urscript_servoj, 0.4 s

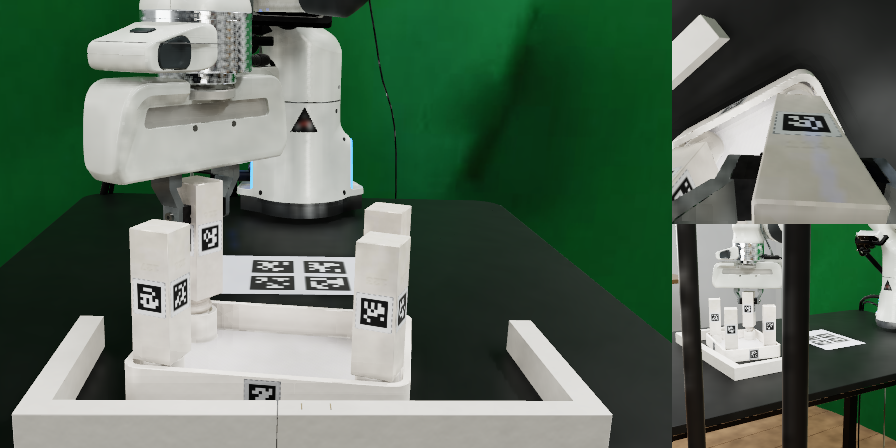R joints 2 17 -16 -137 12 154 -28, 486 -131 123, 0 0 -100, -74 67 0, 32. Camera 1151 -107 276, -96 14 -24, 13 99 3
servoj([0.0363, 0.2896, -0.2766, -2.3853, 0.2034, 2.6943, -0.4898])
rq_move(153)

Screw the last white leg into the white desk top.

servoj([-0.1343, 0.2823, -0.1204, -2.3803, 0.1285, 2.6757, -1.3723])
rq_move(154)
